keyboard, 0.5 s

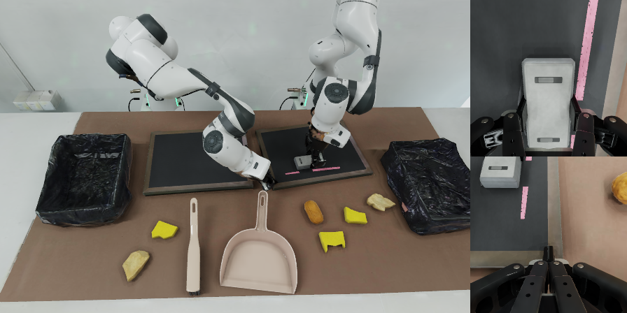R 144 857 527, 61 79 11, 17 0 -99, 0. L 296 858 624, 1 100 1, 17 1 -99, 49. Camera 889, 0 80 60, 100 0 0

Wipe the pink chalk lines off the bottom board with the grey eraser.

R> x1 L> d58 r1 w8 j1 x40
